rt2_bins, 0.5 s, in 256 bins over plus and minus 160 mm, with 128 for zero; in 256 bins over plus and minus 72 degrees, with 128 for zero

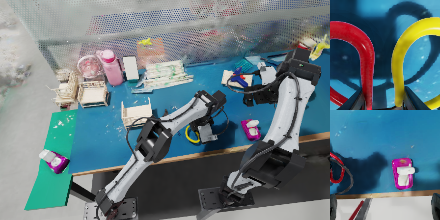R 274 -364 266, 40 1 -92, 1 -100 -1, 96. L 306 -171 37, 14 2 -99, -22 98 -1, 38. Camera -127 9 847, 56 -4 -83, -10 -99 -2

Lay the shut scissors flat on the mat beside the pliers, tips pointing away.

0 128 128 128 128 128 128 4 129 127 121 128 128 128 255
